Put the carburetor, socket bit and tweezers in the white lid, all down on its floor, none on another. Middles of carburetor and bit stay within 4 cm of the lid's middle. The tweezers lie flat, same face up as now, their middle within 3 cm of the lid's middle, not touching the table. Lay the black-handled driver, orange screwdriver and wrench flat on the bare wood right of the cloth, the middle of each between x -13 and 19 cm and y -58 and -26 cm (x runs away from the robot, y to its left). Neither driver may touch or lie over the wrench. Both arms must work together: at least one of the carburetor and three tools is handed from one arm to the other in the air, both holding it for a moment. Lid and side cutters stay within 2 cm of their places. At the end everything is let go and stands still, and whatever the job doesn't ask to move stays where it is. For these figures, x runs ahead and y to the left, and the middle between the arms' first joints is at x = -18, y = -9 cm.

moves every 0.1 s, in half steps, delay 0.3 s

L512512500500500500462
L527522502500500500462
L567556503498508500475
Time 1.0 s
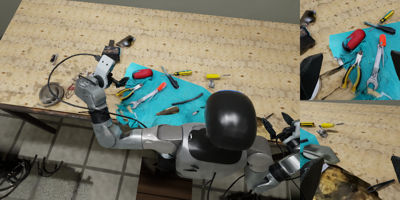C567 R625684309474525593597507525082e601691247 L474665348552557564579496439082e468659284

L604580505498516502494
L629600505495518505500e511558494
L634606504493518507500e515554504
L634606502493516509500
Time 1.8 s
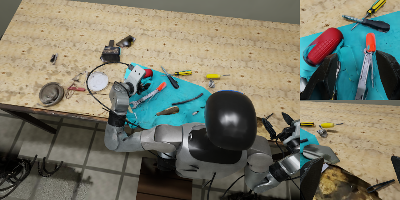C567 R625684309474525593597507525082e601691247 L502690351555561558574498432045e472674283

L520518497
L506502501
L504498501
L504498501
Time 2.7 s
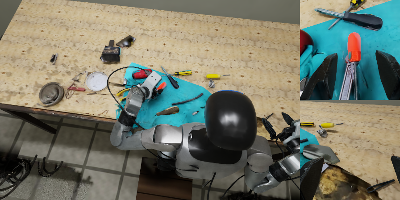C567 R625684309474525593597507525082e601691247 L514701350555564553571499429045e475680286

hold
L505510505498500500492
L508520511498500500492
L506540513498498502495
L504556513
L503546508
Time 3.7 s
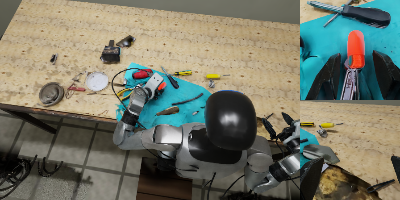C567 R625684309474525593597507525082e601691247 L516708352554565553571499429037e477683287

hold
hold
hold
R500500500500500500465 L498502498500500500463
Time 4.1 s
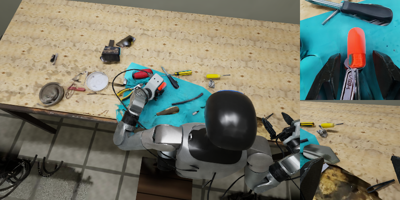C567 R625684309474525593597507525082e601691247 L516710352554565553571499429037e477683286

R500500500500500500465 L498500498500500500463
R500500500500500500478 L498500500500500500478
R500500500500500500495 L498500500500500500480
L498500500500500500480
L498500500500500500480
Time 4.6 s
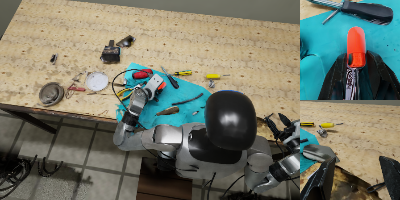C567 R625684309474525593597507525050e601691247 L516710352554565554571500429022e477683286

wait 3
R486500512500498500500 L500474500500504502490
R471498523500496498500 L500450500500508502490
R437496551494472489500 L530414497505538505490
R415496573490450479500e560480518 L558394494509564507490
R395498590485436472500e588468542 L596422490508578511490
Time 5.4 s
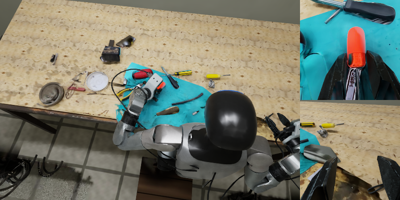C567 R624684310473525593596507526048e602691247 L514708353553566553571500429021e476682288

R382498595486430474500 L619460484502576510490
R379500589486430476500 L636494475496574513490
R383506578482434477500 L635512473495572519490
R393516564480436477500 L645518470494576523490
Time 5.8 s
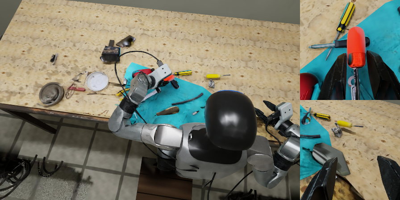C567 R610682323453535581585496552048e611688254 L526691353566566537541510409021e475671300

R398520556480438477500 L652514473496578527490
R401538549483448481500 L618514480498560525490
R398550547487456482500 L583516488500542522490
R425556535492476489500 L536510498500520514490
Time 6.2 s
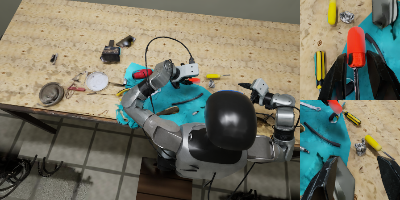C567 R588681337430549552554489583048e623681275 L553688349570571504493512401021e488667319

R450552527497490492500 L517500503501508506490
R479532518 L503494506
R488514514 L507488503
R496498513 L508488501
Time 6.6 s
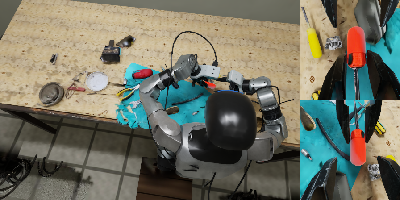C567 R572689343424558530532493595048e621677291 L567691346560579487469508405021e502664328

R498492511 L508488501
R500490510 L504492501
R500488510 L502494502
R499488508 L502496500
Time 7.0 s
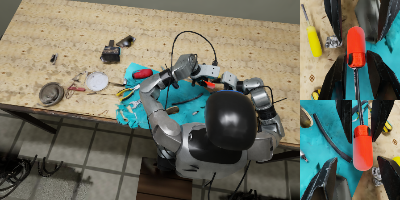C567 R570693344425560529531494595048e619679292 L567691347560579487469508405021e503664329

R499490508
R501492506
R501494504
hold
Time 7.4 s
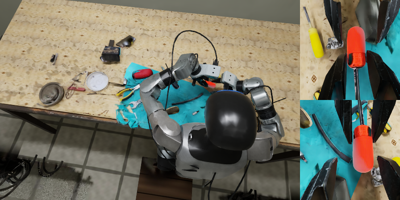C567 R570693345425560529531493595048e619679292 L567691347560579487468509406021e503663329

hold
hold
hold
R500500502500500500460
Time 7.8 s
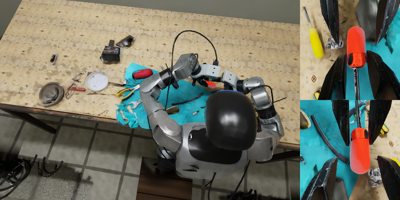C567 R570692346425559530532492594048e619679292 L567691347560579487468509406021e503663329

R501500504498500500460
R501500504498500500466
R500500502498500500478
R500502500500500500478
R500502500500500500478
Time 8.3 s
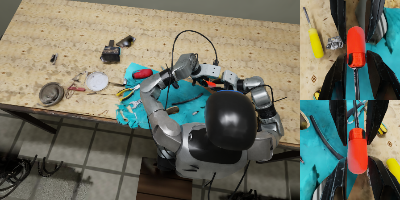C567 R570692346425559530532491594023e619679293 L567690347560579487468509406021e503663329

hold
hold
L500500500500502500525
L500502500500502500525
L500502500500500500519
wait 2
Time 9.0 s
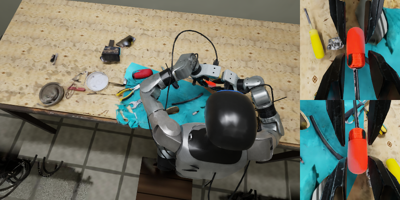C567 R570692346425559530532491594023e619679293 L567690347561578487467510406042e503663329

hold
hold
L490480502498498500500
L482462503
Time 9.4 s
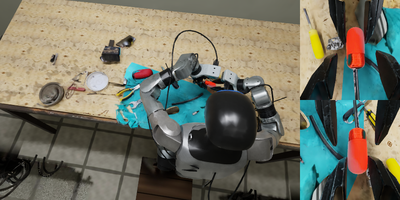C567 R570692346425559530532492594023e619679293 L567690347561579487468509406045e503663329

R523500492 L471460472488488502500
R544500485 L464468441478480504500
R595498472498516500490 L464494419476474504500
R628492465496530501490 L470514418480472503500
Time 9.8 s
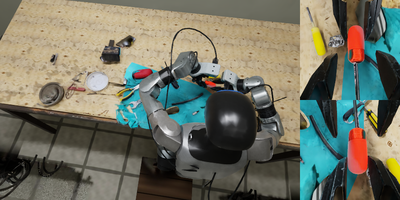C567 R570692346425559530532492595023e619679291 L565687347560579487469508405045e502662329

R653488456496544501490 L477524433490474502500
R651480459498548500490 L482522452496476501500
R656478462498554498490 L487518472498482500500e486510490
R662478465497558496490 L488516474496488501500
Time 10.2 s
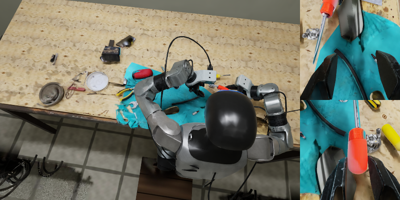C567 R592695339432562539547497588023e625677278 L559687332561578486485494401045e497664326

R666482460495562497490 L490520477496490501500
R667486454493564497490e510462448 L492522477498488500500
R668486452493562495490e512458460 L490526477498486502500
R668486450491562495490 L490530475498486502500
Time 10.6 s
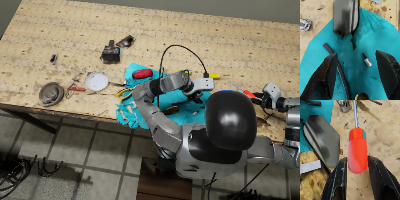C567 R619694331449565556574500567023e627673265 L558690328562578493495495400045e495668324

R662500451491560497490 L487542470498482502500
R663516447487560496490 L485550468502480502500e456504469
R626554455487548496490 L486552464505482503500e456500467
R587586465489536498490 L490552465504486501500
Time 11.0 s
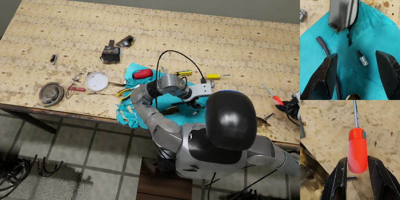C567 R644694324471570566592501540023e629669260 L556695326562579499503497400045e493670322

R543582479492520499490 L498534474500492500500
R522560484493510497490 L496516488
R511532490 L498506500e490480500
R507518495 L498506498e488478500
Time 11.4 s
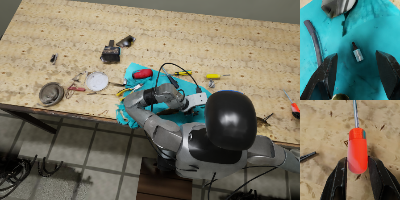C567 R665706317490573567599503512023e629669263 L554704320561579508513499401045e487671317

R506506497 L499506496
R504502497 L501506494
R504498497 L497504496
R504498497
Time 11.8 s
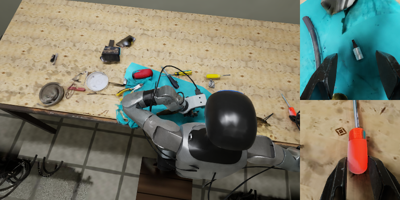C567 R665711317491574566599502511023e628671264 L554704321560579510515501401045e486670317

R504498497
R504496497
R504496497
R504496497
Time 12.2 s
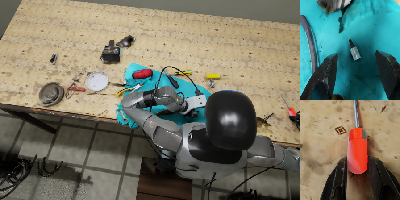C567 R665711317491574566599502511023e628671264 L553704320560579509515500401045e486670316

R504498497
hold
hold
hold
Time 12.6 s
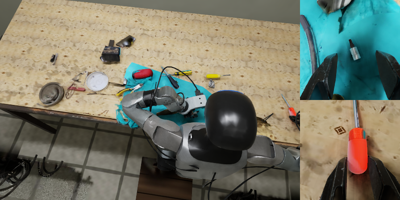C567 R665711316492575566599501511023e628671264 L554704320560579509515500401045e485670316

hold
R500500500500498500514 L505508503500496500484
R500500500500498500512 L511518504500492502484
R500486500500500500510 L515538504498488502491
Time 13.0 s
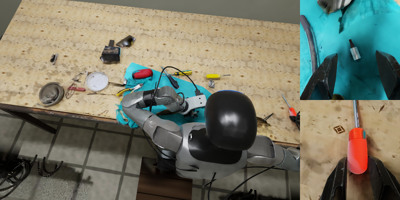C567 R666711316492575566599501511023e629671264 L553704320560579509515500401045e486670317

R498472502 L513552504497484505500
R498438502 L507544503498488502500
R497414505 L503530506500494502500
R497420507 L501514504
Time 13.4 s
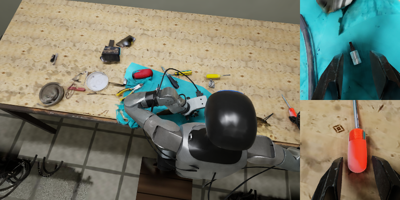C567 R666710316492575565599501511034e629670264 L555708320559580511519500402030e487672317

R493442507505500505500 L502506500
R495468505505500505500 L500504498
R496484503 L500504498
R496496503 L499504496
